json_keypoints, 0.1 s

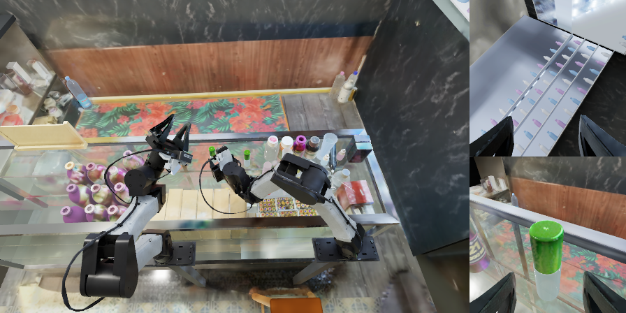R 355 134 61, 83 50 -24, 52 -86 0, 56. L 272 207 384, 63 -56 54, 14 -61 -78, 54. Camera -186 48 922, 54 1 -84, -2 -100 -3
{"right": {"points": [255.8, 74.0, 89.9, 335.7, 166.8, 60.9, 375.2, 101.7, 60.9]}, "left": {"points": [196.2, 273.9, 319.5, 276.8, 184.5, 355.3, 266.8, 229.3, 413.3]}}

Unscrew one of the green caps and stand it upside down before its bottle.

{"right": {"points": [275.5, 84.8, 75.4, 355.3, 176.9, 43.6, 394.6, 111.6, 44.7]}, "left": {"points": [188.1, 245.7, 319.1, 252.2, 143.9, 355.4, 250.0, 190.5, 413.5]}}
